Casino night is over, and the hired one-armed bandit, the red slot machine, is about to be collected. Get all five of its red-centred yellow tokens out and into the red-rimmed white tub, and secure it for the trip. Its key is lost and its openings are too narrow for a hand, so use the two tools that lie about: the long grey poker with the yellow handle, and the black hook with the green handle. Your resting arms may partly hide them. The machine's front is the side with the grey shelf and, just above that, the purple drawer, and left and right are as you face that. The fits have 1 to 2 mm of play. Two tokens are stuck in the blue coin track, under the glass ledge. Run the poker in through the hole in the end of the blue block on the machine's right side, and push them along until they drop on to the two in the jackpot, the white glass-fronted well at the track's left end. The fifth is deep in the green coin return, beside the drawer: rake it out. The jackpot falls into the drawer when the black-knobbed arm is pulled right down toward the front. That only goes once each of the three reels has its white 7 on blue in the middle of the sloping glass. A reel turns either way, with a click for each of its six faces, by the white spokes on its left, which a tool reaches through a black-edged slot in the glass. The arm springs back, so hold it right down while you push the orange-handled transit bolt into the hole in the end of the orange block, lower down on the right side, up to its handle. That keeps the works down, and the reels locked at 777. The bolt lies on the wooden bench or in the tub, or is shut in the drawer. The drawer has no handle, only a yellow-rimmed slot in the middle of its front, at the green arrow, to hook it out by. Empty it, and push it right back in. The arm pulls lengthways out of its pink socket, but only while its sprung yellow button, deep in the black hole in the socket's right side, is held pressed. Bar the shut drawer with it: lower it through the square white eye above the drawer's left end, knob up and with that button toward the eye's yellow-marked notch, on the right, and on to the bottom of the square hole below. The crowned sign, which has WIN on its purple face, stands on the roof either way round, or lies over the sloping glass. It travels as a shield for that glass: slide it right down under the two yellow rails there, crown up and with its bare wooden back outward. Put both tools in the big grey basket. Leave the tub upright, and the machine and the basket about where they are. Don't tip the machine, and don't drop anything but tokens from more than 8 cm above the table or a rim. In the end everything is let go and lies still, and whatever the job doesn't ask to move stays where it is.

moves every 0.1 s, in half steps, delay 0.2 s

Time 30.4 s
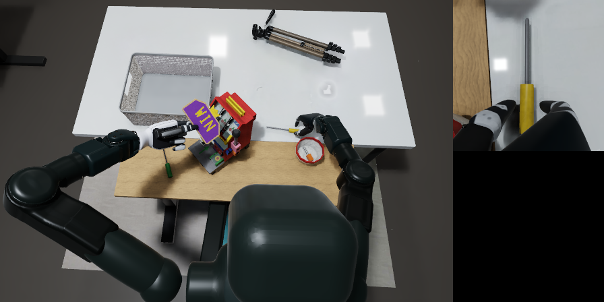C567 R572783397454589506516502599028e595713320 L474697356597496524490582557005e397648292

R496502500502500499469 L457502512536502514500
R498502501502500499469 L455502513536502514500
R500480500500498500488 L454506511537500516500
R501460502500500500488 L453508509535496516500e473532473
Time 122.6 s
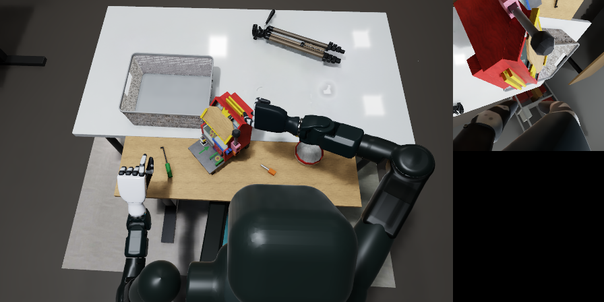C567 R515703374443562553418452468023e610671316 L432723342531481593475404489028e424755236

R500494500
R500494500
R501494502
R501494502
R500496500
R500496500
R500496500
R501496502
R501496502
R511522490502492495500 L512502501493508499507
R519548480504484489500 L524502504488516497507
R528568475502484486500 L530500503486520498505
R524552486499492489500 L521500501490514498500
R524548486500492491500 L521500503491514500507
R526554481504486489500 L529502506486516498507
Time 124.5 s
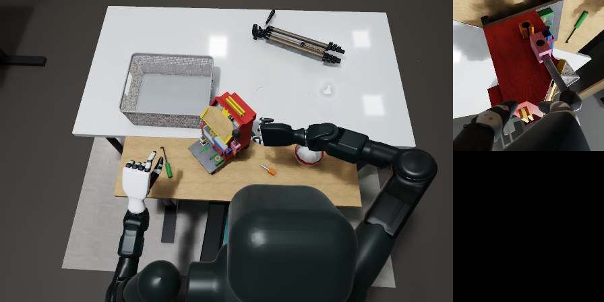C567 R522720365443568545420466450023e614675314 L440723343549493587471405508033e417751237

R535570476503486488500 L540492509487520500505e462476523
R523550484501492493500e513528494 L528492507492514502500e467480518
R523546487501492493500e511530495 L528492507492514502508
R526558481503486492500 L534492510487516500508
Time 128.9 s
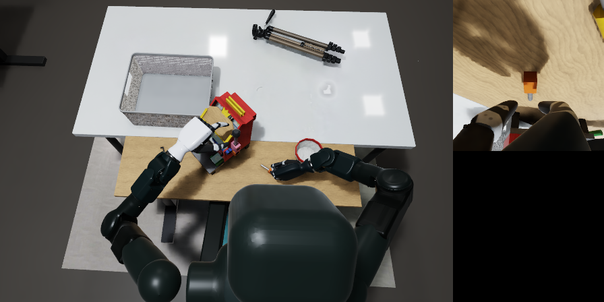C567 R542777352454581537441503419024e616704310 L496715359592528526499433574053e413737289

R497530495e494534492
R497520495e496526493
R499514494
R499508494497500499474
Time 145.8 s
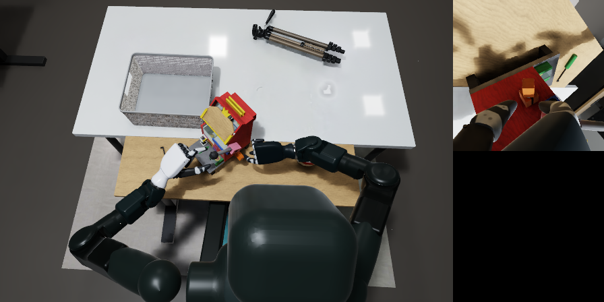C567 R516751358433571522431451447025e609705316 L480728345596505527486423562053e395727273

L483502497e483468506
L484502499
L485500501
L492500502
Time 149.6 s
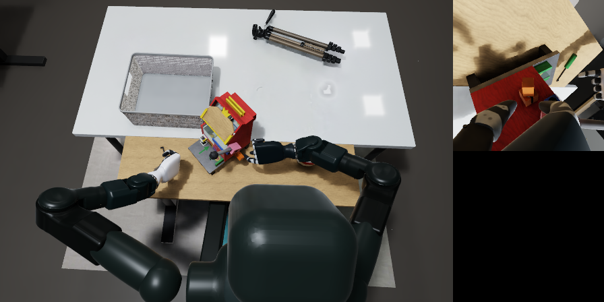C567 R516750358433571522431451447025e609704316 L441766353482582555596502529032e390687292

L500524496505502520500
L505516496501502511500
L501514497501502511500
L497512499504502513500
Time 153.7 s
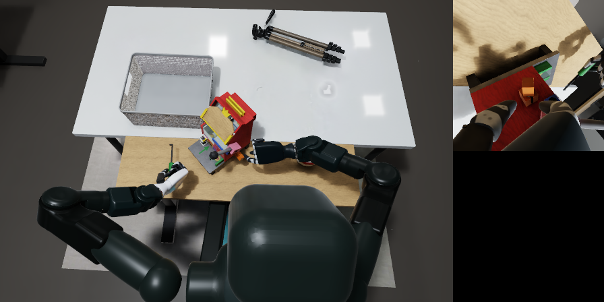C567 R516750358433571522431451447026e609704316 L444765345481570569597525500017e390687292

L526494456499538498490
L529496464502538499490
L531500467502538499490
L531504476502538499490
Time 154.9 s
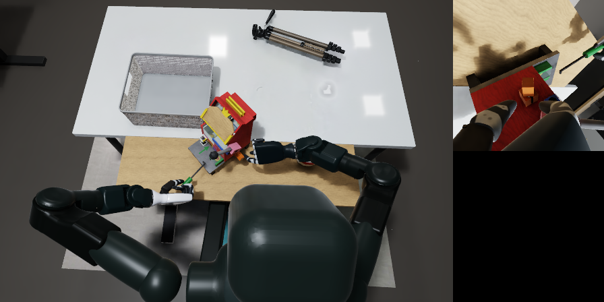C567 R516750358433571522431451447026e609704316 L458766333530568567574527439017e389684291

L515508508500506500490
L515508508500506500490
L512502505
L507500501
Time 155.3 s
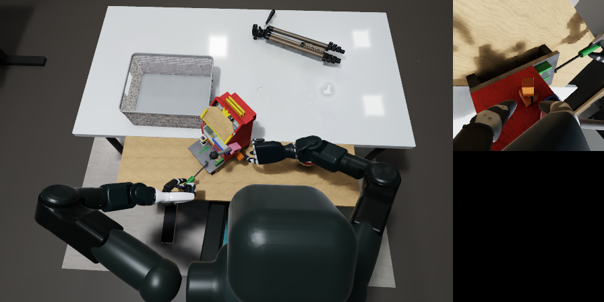C567 R516750358433571522431451447026e609704316 L460768334532568566572528437017e391685294

L504498500
L504498500
L504498500
L504498500
L504500500
L504500500
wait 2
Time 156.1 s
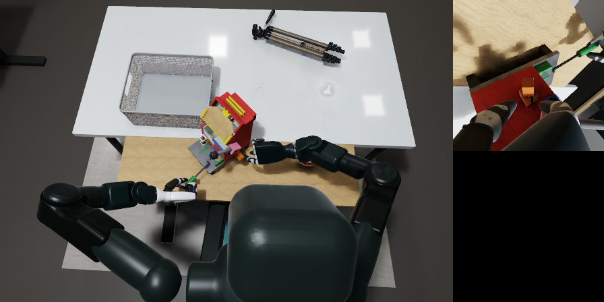C567 R516750358433571522431451447026e609704316 L461769335533568566571528436017e391686295

hold
L510502497501502497490
L516504497501504497490
L519504502
L520502508
L517498512
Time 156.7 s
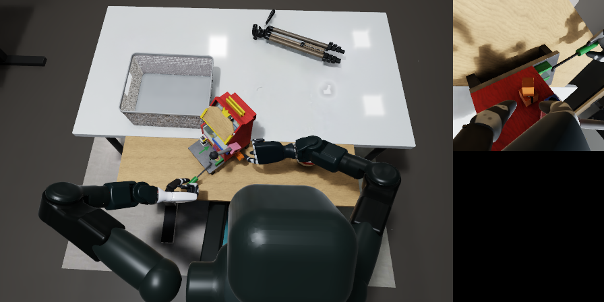C567 R516750358433571522431451447026e609704316 L464769334535567565570527434017e392687296

L514494515
L517494521
L519498522
L521498521
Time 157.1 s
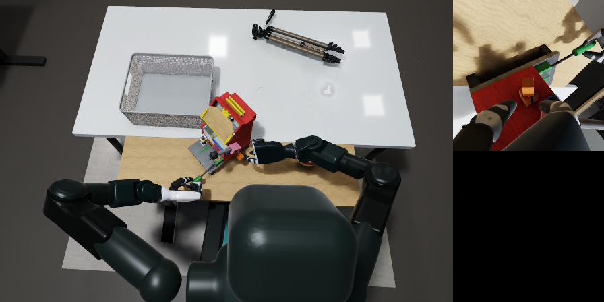C567 R516750358433571522431451447026e609704316 L466769335536568564570526433017e393688298

L518498518
L514498515
L509500509
L508500507
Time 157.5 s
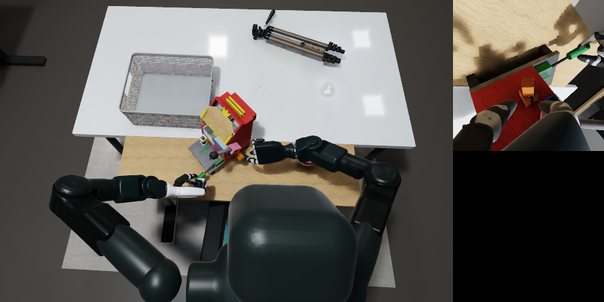C567 R516750358433571522431451447026e609704316 L470769339536568565570527433017e396689301

L510500511
L512498512
L512498512
L506498508
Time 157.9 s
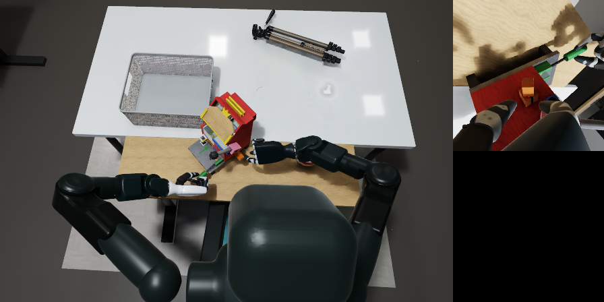C567 R516750358433571522431451447026e609704316 L472769341535568565570527434017e397689303

L504498503
hold
hold
L499500503488500490490
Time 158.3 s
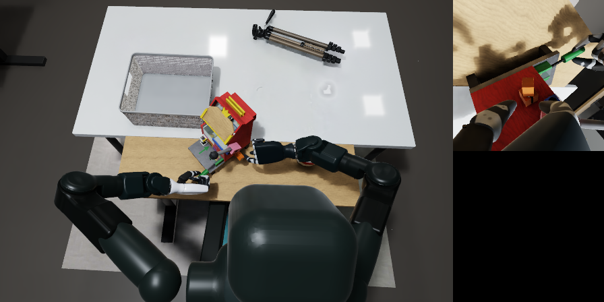C567 R516750358433571522431451447026e609704316 L473769342536567565570527434017e398689304

L498502505478500477490
L496502506476498474490
L496502506473498473490
L498504505473498473490
L498504505476498474490e496552482
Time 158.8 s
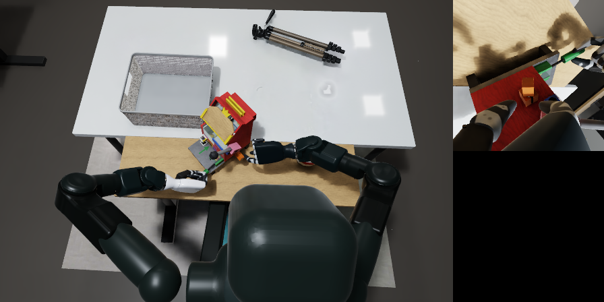C567 R516750358433571522431451447026e609704316 L473768342546571554572506431017e398692303

L498504505476498474490e497562479
L495506504473496471490
L497508504485498483490
L499508503496498495490
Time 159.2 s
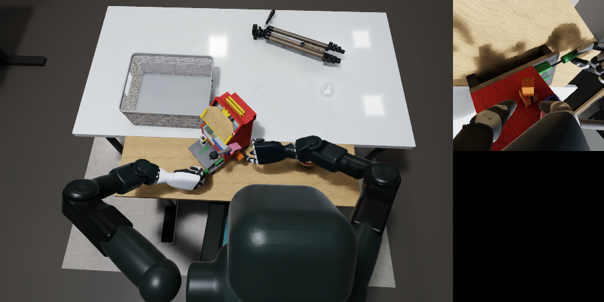C567 R516750358433571522431451447026e609704316 L472769343559570540571479432017e398699301

L502504499
hold
hold
hold
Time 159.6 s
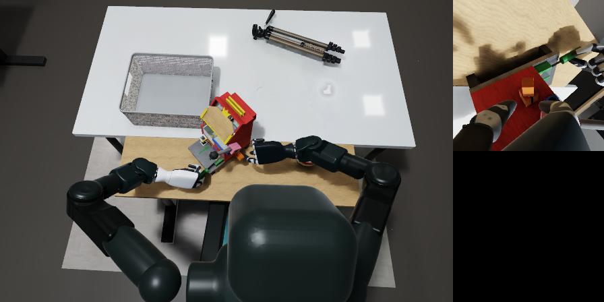C567 R516750358433571522431451447026e609704316 L472769344562568538570473434017e399702301

L494502492
L488506488
L481506483
L476504478e479512466
L473502477e476514460
L471504476
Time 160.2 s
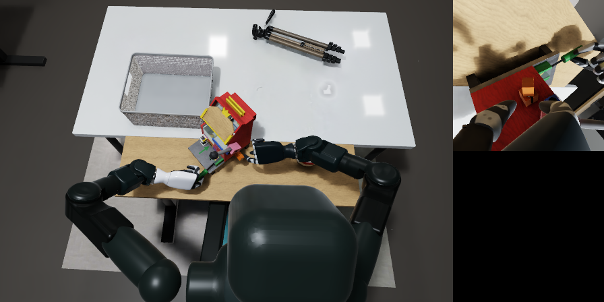C567 R516750358433571522431451447026e609704316 L471769342563568538570473434017e398703299

L473506476
L477504480
L481504483
L486504489e489512477
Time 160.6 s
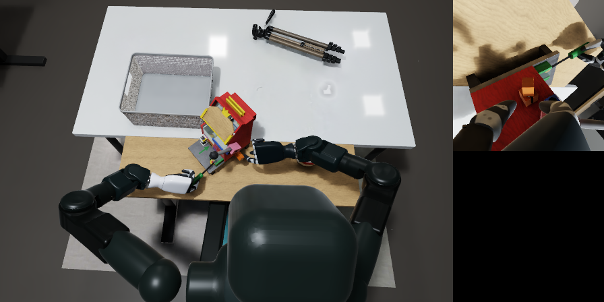C567 R516750358433571522431451447026e609704316 L467769338563568538570472434017e394704294

L486504489e490514476
L485504487
L483506484
L484504486
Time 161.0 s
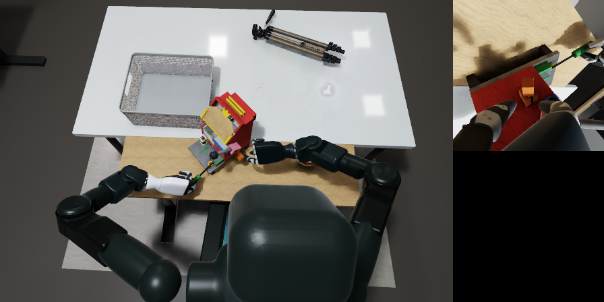C567 R516750358433571522431451447026e609704316 L465769337563568538570472434017e393705291

L488504490
L493504495
L496504495e497506490
L496502495e497506490
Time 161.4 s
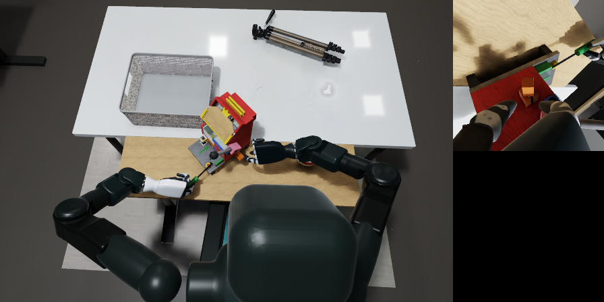C567 R516750358433571522431451447026e609704316 L463769335563568538570472435017e392705289

L496504495
L497504495
L498504496
L496504497
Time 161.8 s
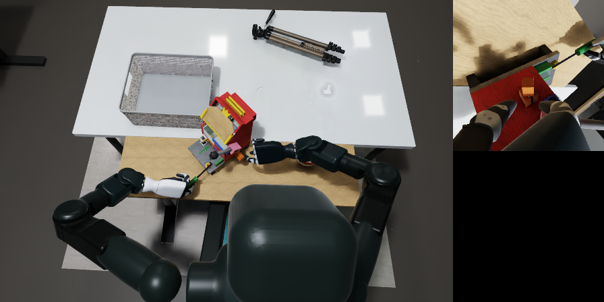C567 R516750358433571522431451447026e609704316 L462769335563568538570472434017e391706288

L496504497
L498502496
L498502496
L496504497
L496504497
L496504497
L496502497
R490506471503506492500 L498492501506500508490
R482510444506514484500 L496482506513500514490
R478508424505512482500 L495474509516502514490
R475510425505516478500 L482472522520502519490
R468510429505522473500 L470474535526502525490
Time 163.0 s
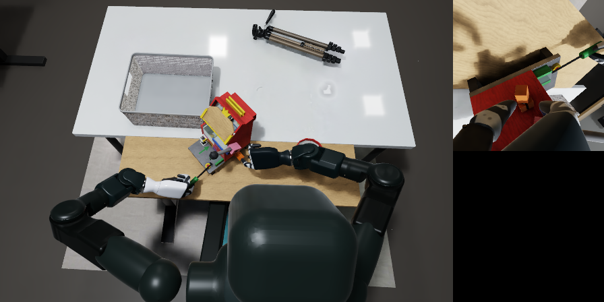C567 R513751352440575529424458451026e610703315 L463768335559569541571479433017e390703287

R468502444501510484500 L476482527518500518490
R456498450500508487500e450490533 L472480534518500518490
R455506462500522478500e418490547 L460482546525502524490
R440498460503518479500 L451480559524500522490e498484501
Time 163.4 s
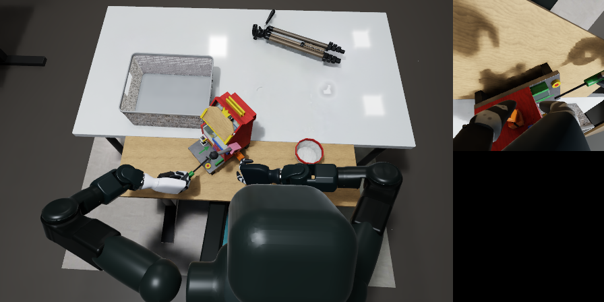C567 R511754342458582539411472463026e607703316 L459764340550571549572497430017e388697287

R431492463502512481500 L451484564519500517490
R440498469499508485500 L457490554513500514490
R439496476500510487505 L461490552512502512490
R442500481499516485505 L459488558515502513490
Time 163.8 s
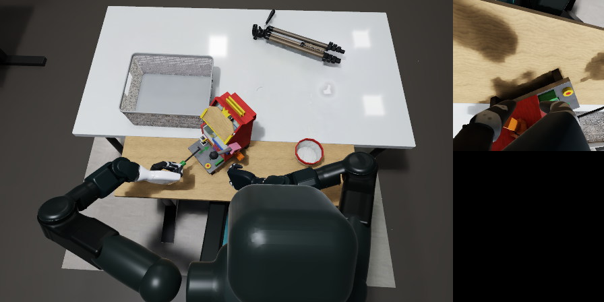C567 R505756338481587545403489480026e592703324 L450762350541570559571517431017e388694288

R443496483499512489500 L462488554515500513490
R437498489500516487500 L481492529508502507490
R436502496499524480500e363468511 L498496510
R424502499498526481500e351456504 L502498504
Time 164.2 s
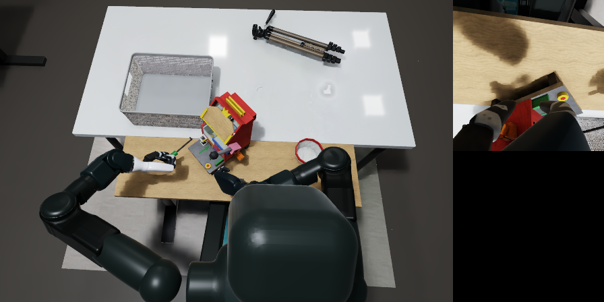C567 R499757337497589545400500493027e573703328 L442761359536568564569527433017e390694290

R422496509501526479500
R425498519502530481505
R427506520500532487505
R434510525498534492500e390474467
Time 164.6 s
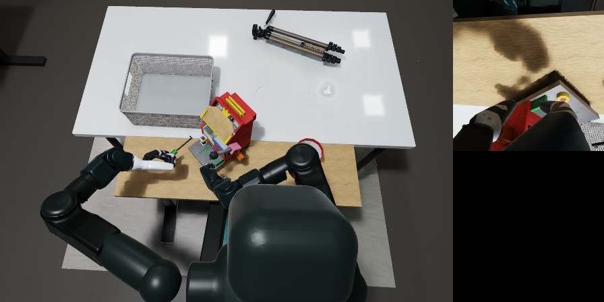C567 R490759340521589541403516516027e550697328 L443760359536568564568528432017e390694291

R443510530499532494500e403478465 Le500488504
R458500523503518496500 Le500488504
R471506518502516504500
R482516518497518508500 L500496504
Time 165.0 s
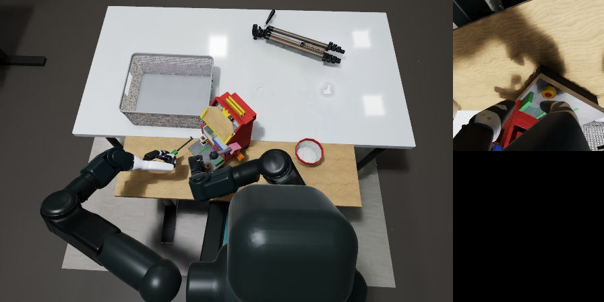C567 R481761347536588532411522539028e533695323 L443761359537568564567529431017e390693292

R488518521496520511500e482494491 L499496503
R493516512495514509500e484488494
R496504515502508508500
R495502513501508511500
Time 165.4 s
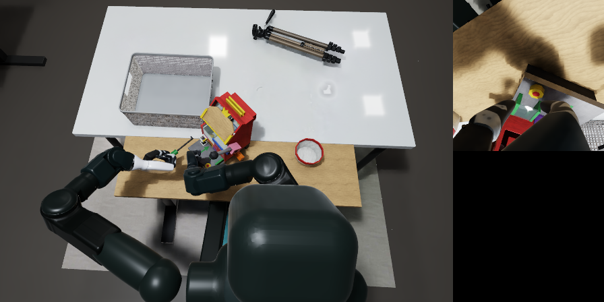C567 R479764350535590526415519549028e529695321 L443760359537568564567529431017e390693292

R503508510498510510500
R505510511499510512500
R506512513497510512500
R508512512496508511500
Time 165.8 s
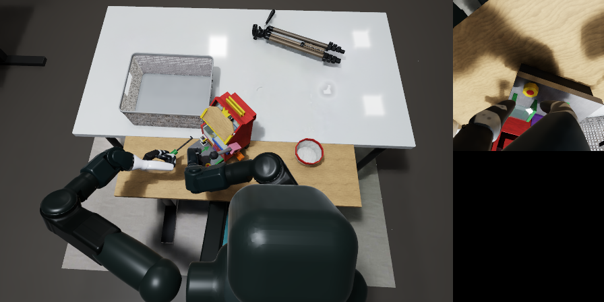C567 R478765353531592525417513554028e529695321 L443760359536568564567529432017e390692292

R505508506498506505500
R504504503
hold
hold
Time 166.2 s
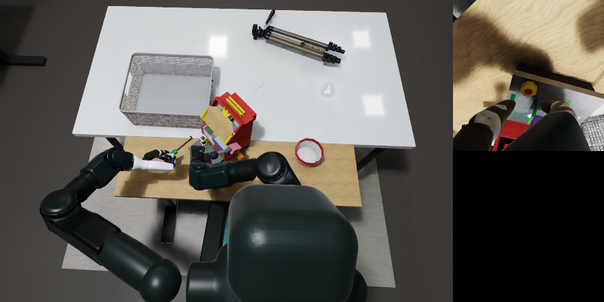C567 R479766354528593523419510557028e531696322 L443760359536568564567529432017e390692292

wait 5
R500514500
R501526502
R503532501
R504532498
R503526496
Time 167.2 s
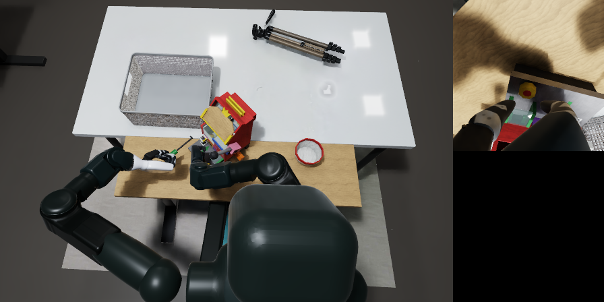C567 R480768355527593523419509558029e532698322 L443760359536568564567529432017e390692292

R500520496
R499512498
R499506498
hold
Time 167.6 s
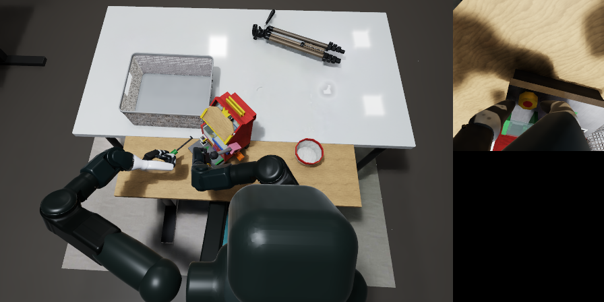C567 R480772355527594522419509558029e532701322 L443760359536568564567529432017e390692292

hold
R500502500500498500468
R500502500500498500468
R500502500500500500484
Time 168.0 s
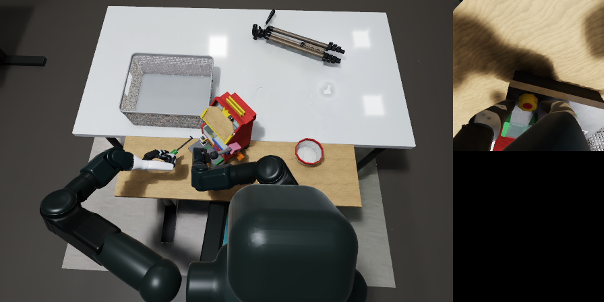C567 R480773355527594522419509558025e531701321 L443760359536568564567529432017e390692292

R503500501500500500484
R503500501500500500484
R500486500
R497470499
R496460497
R498454501
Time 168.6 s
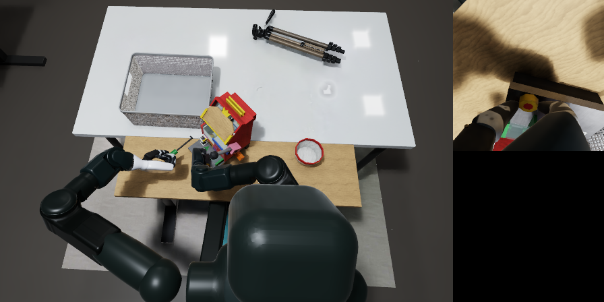C567 R479772354526594522419509558021e531701322 L443760359536568564567529432017e390692292

R502470504
R501484506
R504494505
R504496503
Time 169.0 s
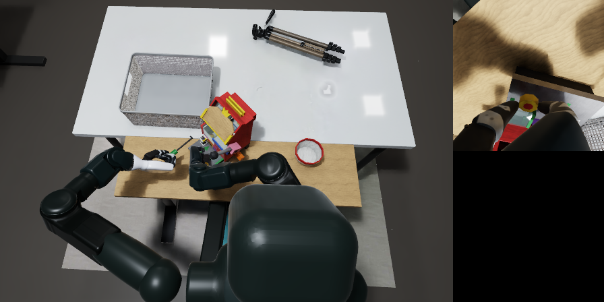C567 R479767354526594523418509557021e531697322 L443760359536568564567529432017e390692292

R503496501
hold
hold
hold
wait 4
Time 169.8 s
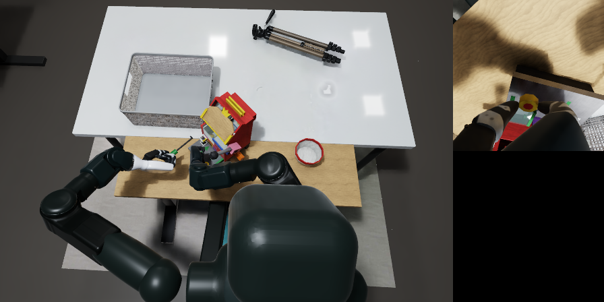C567 R479766354526594523419509558021e532697323 L443760359536568564567529432017e390692292

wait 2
R511498472498486501490
R522496445497474504490
R526496452497476504490
R538496459497480504490
R543494452497478504490
R543494448495476503490
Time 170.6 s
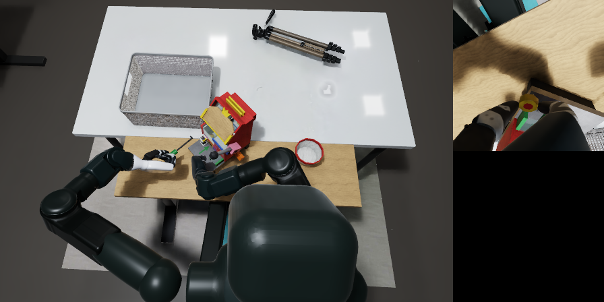C567 R481765344520595524411508545021e539695325 L443760359536568564567529432017e390692292

R552492457495482504490e570510515
R561490461494486505490e578516513
R568496453489488505490
R546500475493492504490
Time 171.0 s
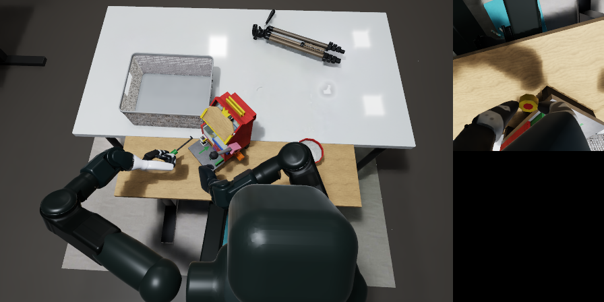C567 R488762334514596524405506530021e549694328 L443760359536568564567529432017e390692292

R551498486493498504490
R562494485491502504490
R575490481489502505490e595518498
R550494493494502505490e569520495
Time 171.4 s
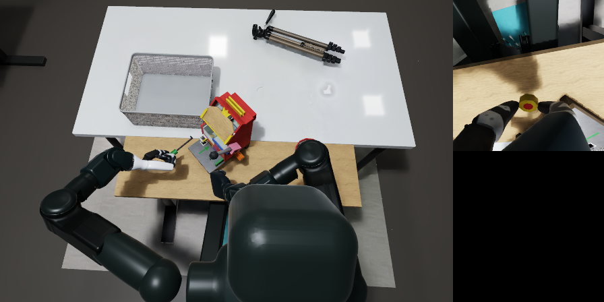C567 R498761328511598520403506525021e561695330 L443760359536568564567529432017e390692292

R559502502493508504490
R570500506490514503490
R581496507488516503490
R555498509493510504490
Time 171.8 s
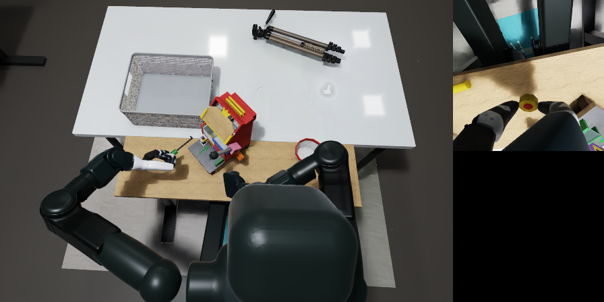C567 R509760326508599514404504527021e574696329 L443760359536568564567529432017e390692292

R557498517495514503490e571510481 L502510477502492499490
R566498521493518504490e581508474 L503518456504486498490
R580504523490522503490 L500528436500486500490
R560506518492516502490 L494524452499492503490
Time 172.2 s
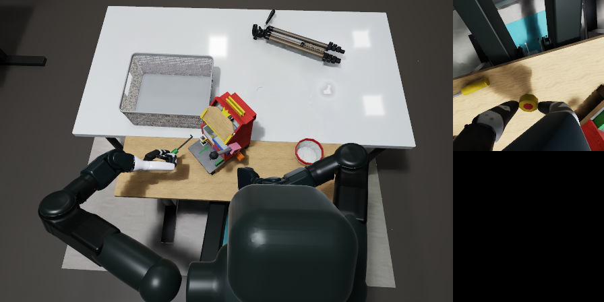C567 R520758329506599509406502534021e587696327 L444760359535565567570530435017e389692290

R556502524495518503490 L515520462498494501490
R564502531493522504490 L535518467499492503490
R577504538492524502490 L550518460498494501490
R556504528496518500490 L535514472
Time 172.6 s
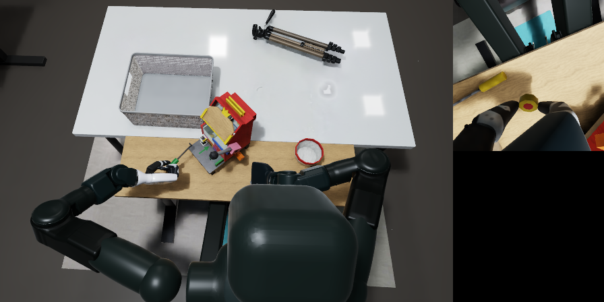C567 R531758332504600502410503544021e600695322 L445764350528565570575530441017e386692285

R554504529496520500490 L536514487497500499490
R557506535495522503490 L544512503496496500490
R568508545495524503490 L560510504
R552506528496518500490 L545504505
